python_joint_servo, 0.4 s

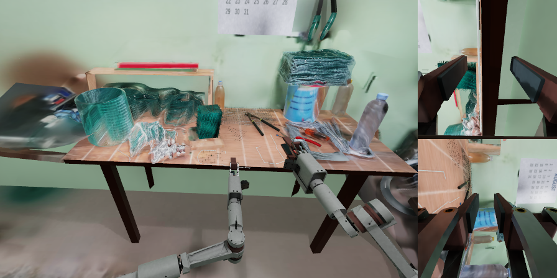R joints 122 -59 -116 -118 -4 51 -49, 675 -272 129, 99 11 1, -1 0 100, 22. L joints -110 -110 162 -63 73 68 0, 712 -98 -11, 99 -8 -7, -7 0 -100, 60. Torso joints 296. Base. Camera 105 2 534, 83 0 -56, 0 -100 0
right.servo_j([2.135, -1.038, -2.030, -2.056, -0.067, 0.896, -0.859])
right.gripper.move(0.022)
left.servo_j([-1.927, -1.913, 2.826, -1.105, 1.268, 1.180, -0.009])
left.gripper.move(0.060)
torso.move(0.296)
base.move(0.000, 0.000, 0.000)

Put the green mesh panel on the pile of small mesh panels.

right.servo_j([2.143, -1.038, -2.028, -2.060, -0.056, 0.906, -0.863])
left.servo_j([-1.856, -1.789, 2.705, -1.291, 1.306, 1.092, 0.077])
base.move(0.000, 0.000, -0.001)
